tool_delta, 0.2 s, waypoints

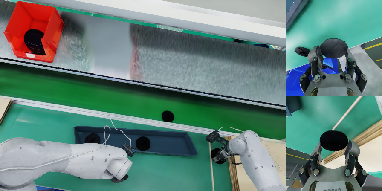R 532 941 228, 0 100 0, 84 0 54, 76. L -17 937 132, 3 100 0, 83 -2 -56, 73. Camera 1016, 10 84 53, 99 -11 0

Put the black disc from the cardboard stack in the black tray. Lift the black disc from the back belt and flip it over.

R527477496500500506486 L504499492495508503489
